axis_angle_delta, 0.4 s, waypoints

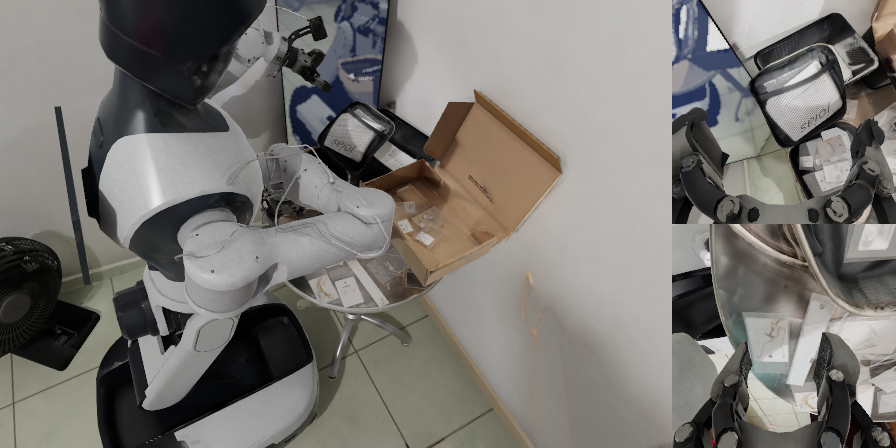R 209 102 63, 1 9 -100, 98 -18 -1, 63. L 456 348 320, 79 -21 -58, -26 -97 1, 120. Camera 13 -621 1032, 26 54 -80, 90 -44 0

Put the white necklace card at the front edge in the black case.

right position: -3.1 -3.1 -5.4; rotation: -1.00 -0.02 0.02 3.1; gripper: 6.4
